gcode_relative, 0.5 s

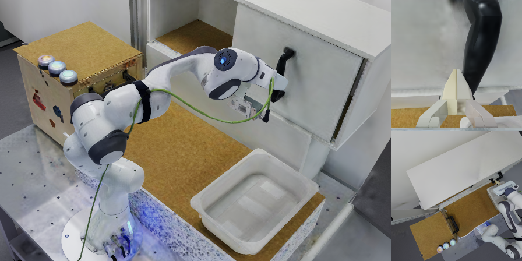R 534 -257 607, 85 -3 -53, -3 -100 1, 0. Camera -610 -876 1437, 58 48 -66, 68 -73 6

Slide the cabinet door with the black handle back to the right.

G91 G1 X-5.5 Y22.6 Z0.2 A0.4 B0.0 C0.0 S0.0
